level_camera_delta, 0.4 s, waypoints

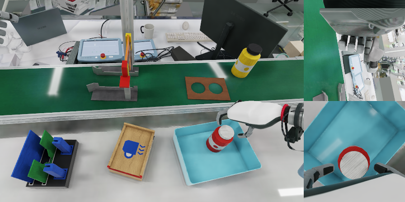R 346 627 302, -18 96 -20, -79 -2 61, 72, tips -28 74 214, -28 167 215, -33 93 138, -54 91 136, -77 93 132. L -391 323 503, 81 38 45, -58 49 65, 0, tips 4 121 187, 7 136 190, 21 107 130, 41 110 127, 63 116 119. Camera 825, 4 83 56, 100 -5 0

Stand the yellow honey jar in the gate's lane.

R532451626518505486508t500501500i500499500m500500500r500500500 L500499500500500500500t500500500i500500500m500500500r500500500l500500500
